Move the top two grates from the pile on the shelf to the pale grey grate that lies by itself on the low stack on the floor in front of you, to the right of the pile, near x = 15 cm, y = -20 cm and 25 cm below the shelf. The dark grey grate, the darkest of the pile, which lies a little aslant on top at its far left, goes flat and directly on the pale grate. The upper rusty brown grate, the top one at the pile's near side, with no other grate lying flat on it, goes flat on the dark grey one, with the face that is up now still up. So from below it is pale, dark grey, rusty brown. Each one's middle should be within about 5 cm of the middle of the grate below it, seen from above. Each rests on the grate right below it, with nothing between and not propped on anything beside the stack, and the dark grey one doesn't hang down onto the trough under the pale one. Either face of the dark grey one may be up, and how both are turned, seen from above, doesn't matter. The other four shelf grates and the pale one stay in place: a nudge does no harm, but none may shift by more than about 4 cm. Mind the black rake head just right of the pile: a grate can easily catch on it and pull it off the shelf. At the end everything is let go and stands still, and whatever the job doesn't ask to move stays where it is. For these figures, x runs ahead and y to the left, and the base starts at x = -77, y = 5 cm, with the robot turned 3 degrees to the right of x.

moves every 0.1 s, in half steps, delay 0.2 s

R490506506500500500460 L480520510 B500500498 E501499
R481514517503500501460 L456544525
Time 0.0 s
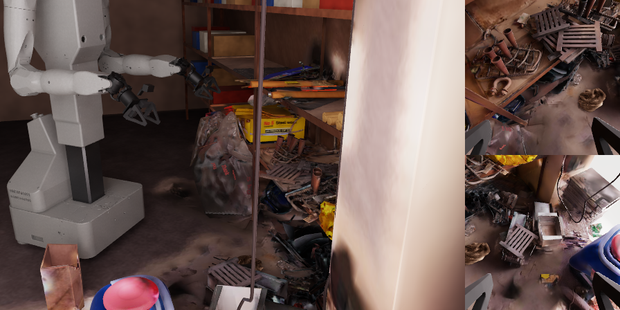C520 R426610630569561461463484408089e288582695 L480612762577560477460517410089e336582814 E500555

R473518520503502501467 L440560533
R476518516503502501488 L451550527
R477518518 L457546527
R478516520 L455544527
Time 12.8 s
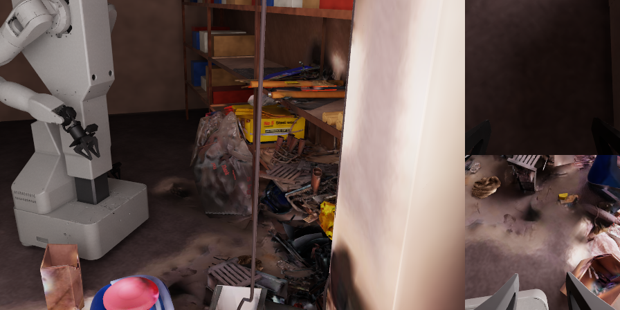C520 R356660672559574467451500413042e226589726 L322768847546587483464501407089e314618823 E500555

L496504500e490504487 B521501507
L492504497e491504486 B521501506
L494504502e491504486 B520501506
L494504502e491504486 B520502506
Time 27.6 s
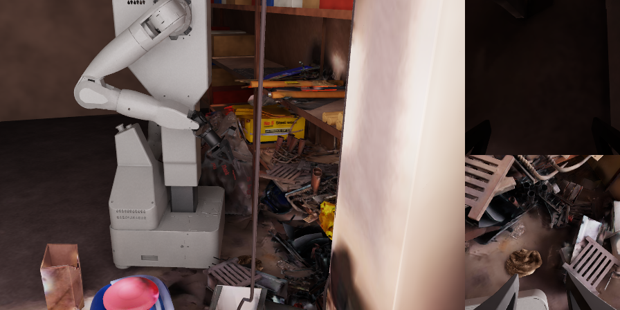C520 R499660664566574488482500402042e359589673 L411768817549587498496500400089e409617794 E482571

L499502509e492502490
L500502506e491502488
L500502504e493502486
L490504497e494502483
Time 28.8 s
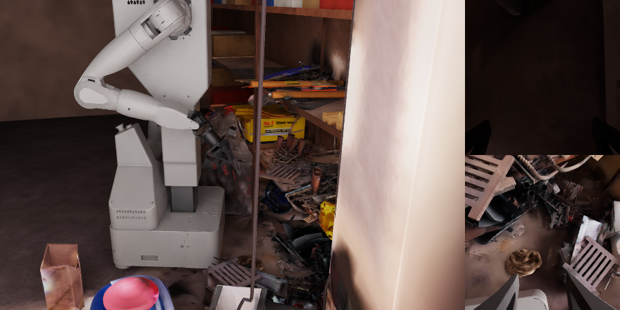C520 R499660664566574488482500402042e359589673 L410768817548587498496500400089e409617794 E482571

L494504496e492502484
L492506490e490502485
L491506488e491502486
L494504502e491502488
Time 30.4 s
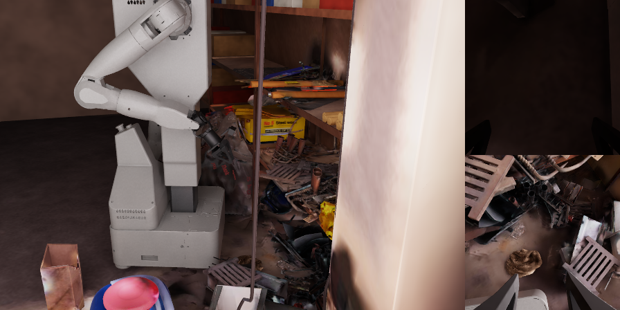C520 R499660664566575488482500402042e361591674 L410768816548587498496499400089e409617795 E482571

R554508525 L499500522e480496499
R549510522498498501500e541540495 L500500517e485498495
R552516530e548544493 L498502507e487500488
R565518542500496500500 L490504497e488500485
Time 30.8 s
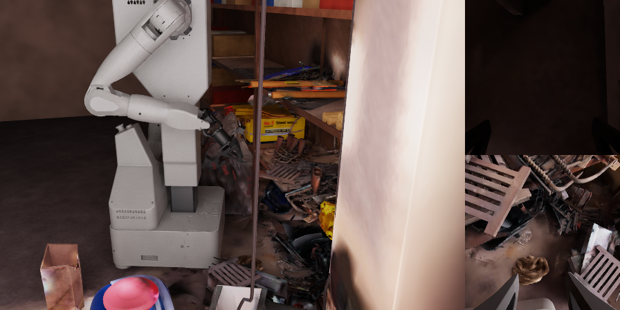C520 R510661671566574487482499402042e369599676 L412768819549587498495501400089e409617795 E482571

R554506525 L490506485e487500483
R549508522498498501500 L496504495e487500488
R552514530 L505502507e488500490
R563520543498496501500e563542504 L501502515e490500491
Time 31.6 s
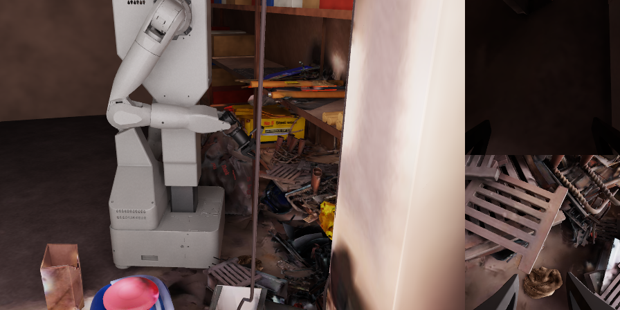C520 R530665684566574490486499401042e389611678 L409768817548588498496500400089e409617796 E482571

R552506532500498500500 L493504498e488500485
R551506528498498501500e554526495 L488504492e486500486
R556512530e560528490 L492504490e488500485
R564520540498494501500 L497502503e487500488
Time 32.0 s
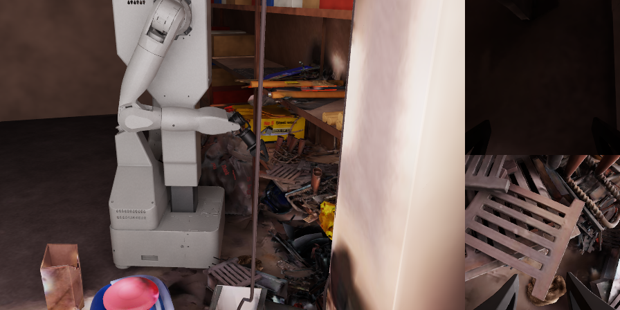C520 R540667691565575490487498401042e399616680 L411768818548587498496500400089e409617796 E482571

R551506522 L495502504e489500489
R549506522 L490504495e489500489
R553512534498498501500 L491504493e489500489
R560520546e574520504 L496504495e489500489
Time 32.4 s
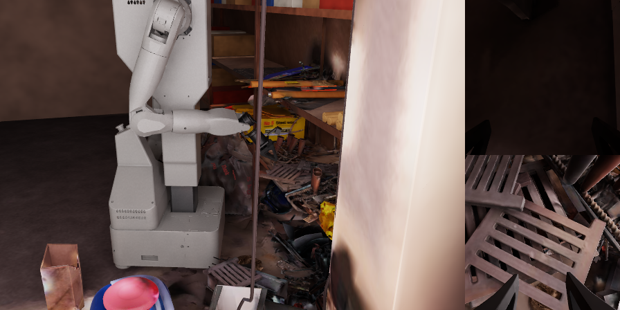C520 R550669696566575491490497401042e410619680 L412768819549587499496501400089e409617796 E482571

R552504530e560516490 L493504498e490500491
R556502524500498500500 L493504498e490500491
R562510517 L498504505e491500493
R565522531 L499502509e491500493
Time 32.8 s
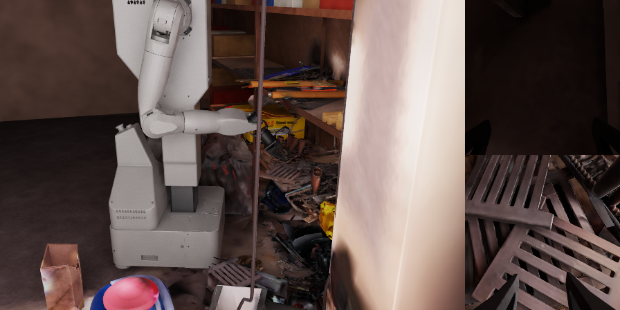C520 R560670704565576493492498400042e421621682 L411768816549587498496500400089e408617795 E482571

R551506528e558510500 L504502511e489500493
R553502527499504498500e560508501 L500502504e490500491
R563508521497506499500 L492504496e489500489
R574518511496510501500 L491504493e489500487
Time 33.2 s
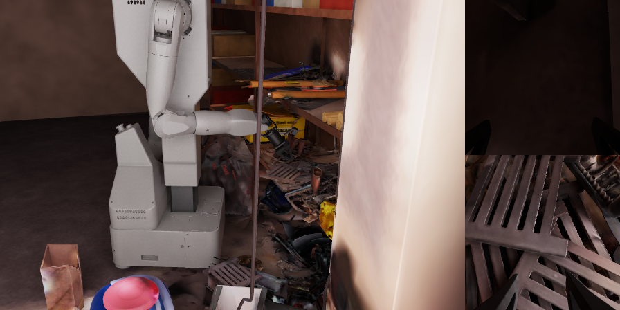C520 R569673710564577493492498400042e431622684 L413768819550587499496501400089e408617796 E482571

R558504517502506499500 L493504498e489500489
R558498523501508497500e563498509 L495504504e490500491
R565506519501512497500e574496511 L499504503e490500491
R569518515498512501500 L505504507e488500492
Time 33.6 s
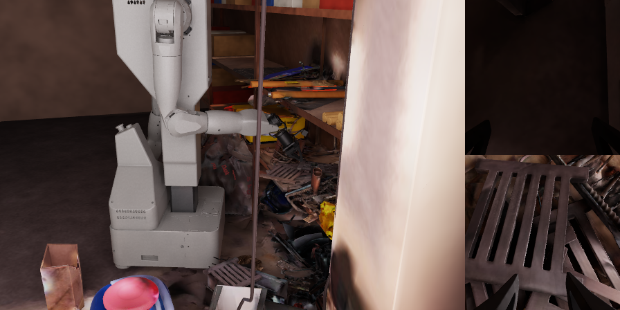C520 R581674712564576488485497401042e445622688 L410768817548587498496500400089e408617795 E482571

R560504501499510498500 L502502512e486500492
R550500513502506499500 L501502508e487500488
R545504517502506499500 L496502501e486500486
R536514512500506500500e549492505 L497504497e486500486
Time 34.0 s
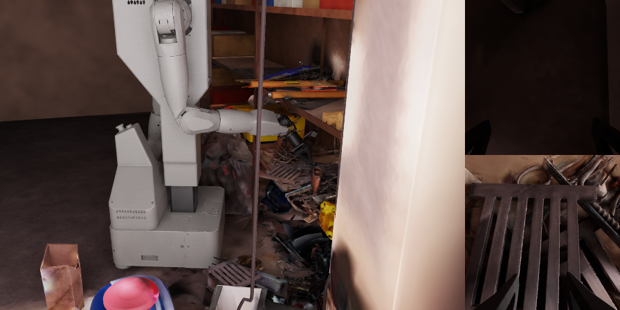C520 R593676713563576483479496402042e456620691 L411768819548587498496500400089e409617796 E482571

R531510508500506500500e544494497 L488504492e486500484
R525502504 L491504493e486500486
R521504492 L496502501e487500488
R514510497498504501500 L497502503e489500489
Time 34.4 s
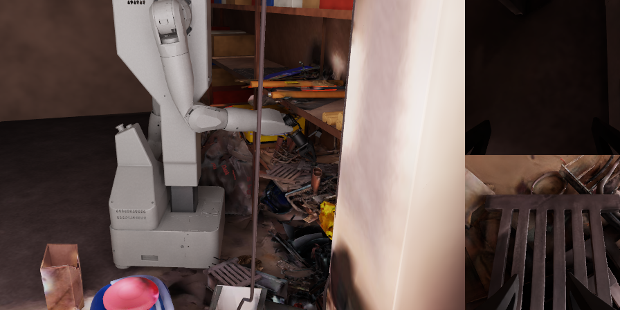C520 R598678717562576482476497403042e463618693 L411768817549587498496500400089e409617796 E482571

R513514500 L492504495e489500487
R513512501e521498494 L491506488e489500487
R512508504e517500489 L494504496e489500489
R511510500 L504504505e488500492
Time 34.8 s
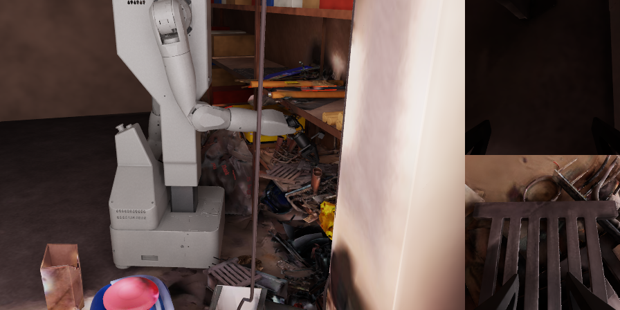C520 R600681716561577480473496404042e466618693 L410768817548588498496500400089e408617796 E482571

R505514492 L501502515e491500493
R501514491 L500502506e488500490
R500506496 L500502504e485500488
R501504497 L494502500e488500485
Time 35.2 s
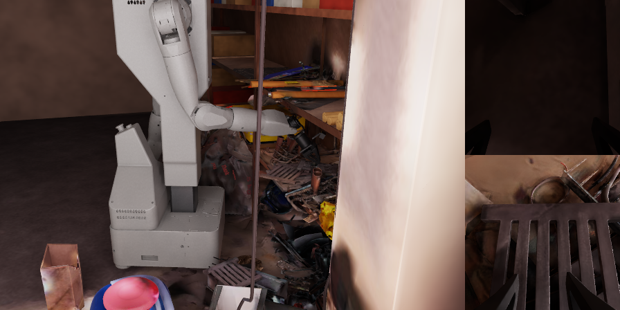C520 R601682717561577480474496404042e468617692 L411768818549587498496500400089e409617796 E482571

R501502497 L490504495e490502485
R501502497 L491506486e488500485
R501504497 L493504492e489500487
R501504497 L500502504e488500492
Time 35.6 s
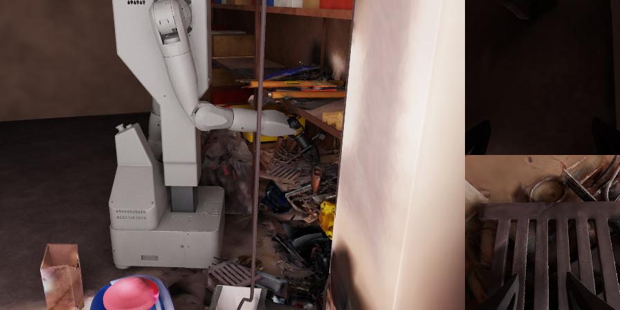C520 R601682717561577480474496404042e468617692 L411768818549587499496500400089e409617796 E482571

R501502497 L500502511e488500492
R501502497 L491504499e491502488
R503502497 L492504496e489500489
R501504497 Le488500490
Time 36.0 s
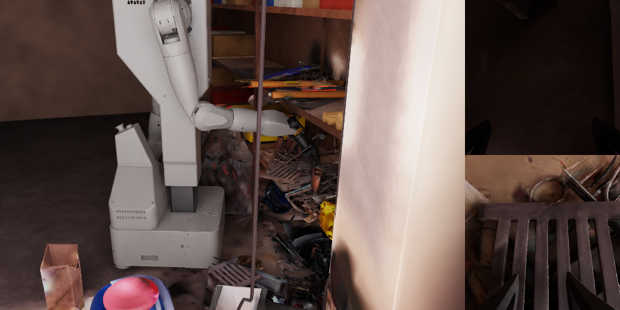C520 R601682717561577480474496404042e468617692 L411768819549587499496501400089e408617796 E482571

R501502497 Le489500487
R501502497 L499504498e489500487
R501504497 L497504497e487500488
R501504497 L495504498e487500488
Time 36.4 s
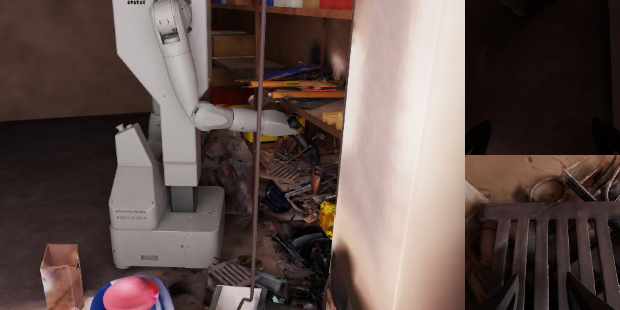C520 R601682717561577480474496404042e468617692 L411768819549587499496501400089e409617796 E482571

R501502497 L496504501e487500488
R501502497 L501504504e488500490
R501504497 L507502512e486498490
R501504497 L507502512e486498490
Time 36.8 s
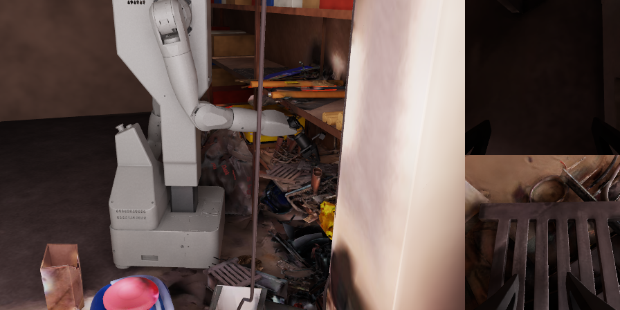C520 R601682717561577480474496404042e468617692 L410768816548588498496499400089e409617795 E482571

R501502497 L498502507e484500487
R501502497 L495502498e485500482
R501504497 L489504493e482500481
R501504497 L486504486e484500480
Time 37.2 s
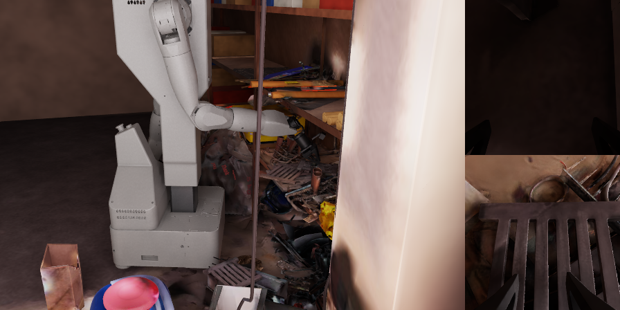C520 R601682717561577480474496404042e468617692 L412768821549587499495501400089e409617797 E482571

R501502497 L490504491e487500483
R501502497 L495504498e487500488
R501504497 L495504498e487500488
R501504497 Le487500488
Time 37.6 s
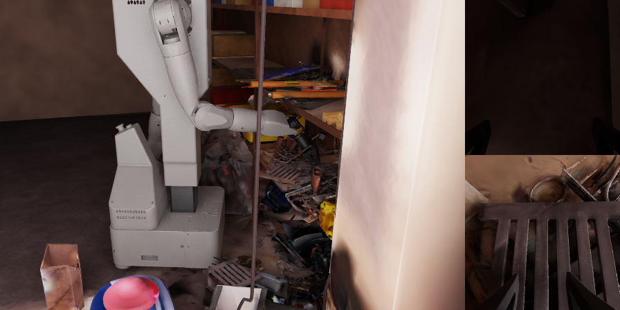C520 R601682717561577480474496404042e468617692 L411768818549587499496501400089e409617796 E482571

R501502497 L503502507e486500490
R501502497 L505502509e488500490
R501502497 L498502507e487500488
R501504497 L492502496e486500484
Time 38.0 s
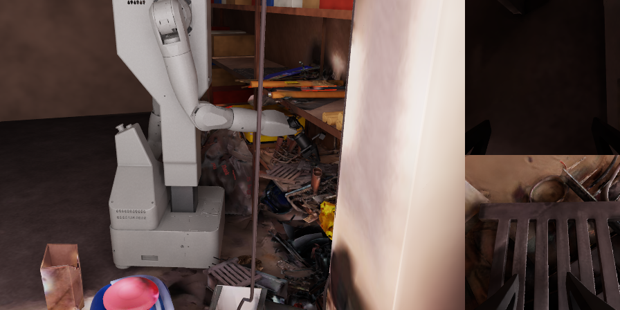C520 R601682717561577480474496404042e468617692 L411768818549587498496500400089e409617796 E482571

R501504497 L488504490e486500484
R501502497 L486504486e487500483
R501502497 L495504491e489500489
R501504497 L496504501e490500491
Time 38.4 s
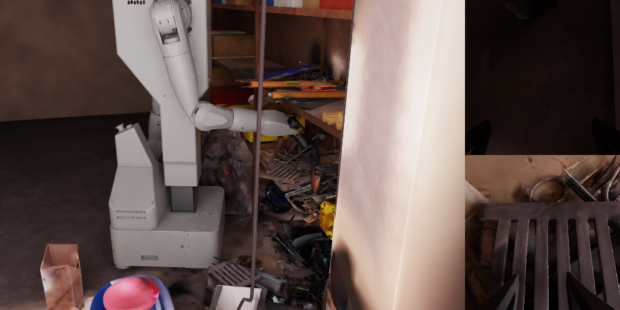C520 R601682717561577480474496404042e468617692 L411768819549587499496501400089e408617796 E482571

R501504497 L494504500
R501502497 L495504504e491500493
L501504504e488500492
R501502497 L502502506e488500492
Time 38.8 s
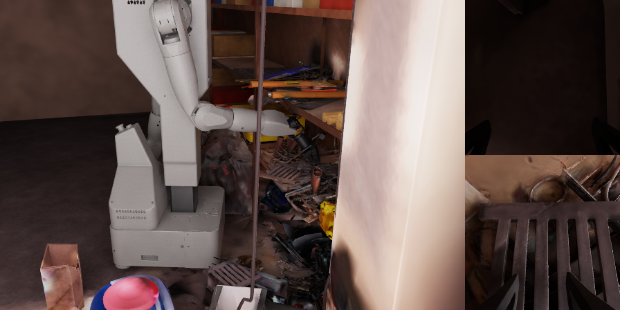C520 R601682717561577480474496404042e468617692 L410768817548588498496500400089e408617795 E482571

R501504497 L503502509e486500490
R501504497 L500502511e489500489
L491504499e490502485
L491504493e486500484
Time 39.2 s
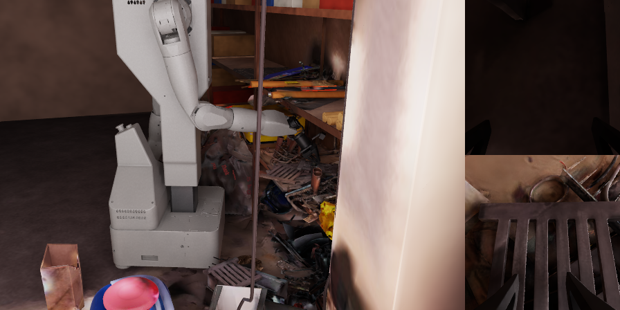C520 R601682717561577480474496404042e468617692 L412768820550587499496501400089e408617796 E482571

L499504496e484500487
Le488500485
Le486500486
R498504490 Le470490517
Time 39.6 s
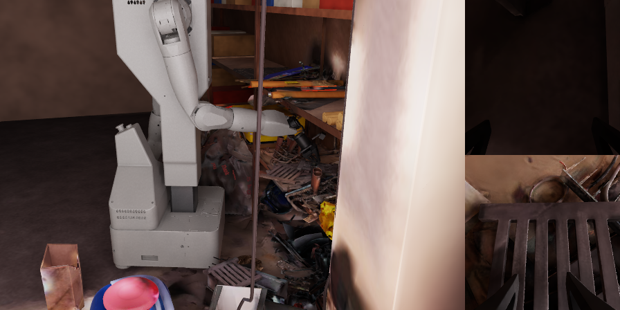C520 R601682717561577480474496404042e468617692 L410768817548588498496500400089e408617796 E482571

R496504482 L503502507e471490519
R494512483 L502502512e472490517
R497516491 L501500515e475492514
R492522501 L501500515e479494508
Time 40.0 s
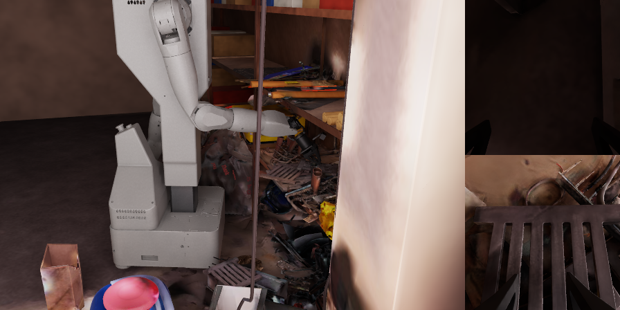C520 R602681714562576480473496404042e468617691 L410768816548588498496499400089e408616797 E482571

R493524503 L501502508e486498497
R495516504 L488504502e488500492
R495514504e506504487 L489504493e485498493
R494520502e505504485 L500504496e482498496
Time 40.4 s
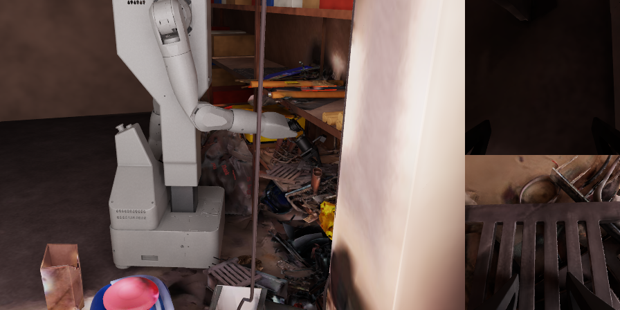C520 R602684713562576480473497404042e468617690 L410768819548588499496501400089e407616799 E482571

R494524500501500502494 L508504499e485498495
R495518498500500500494 L501504504e483498496
R494516500 L495504498e483498494
R496514500 L496502501e482496496
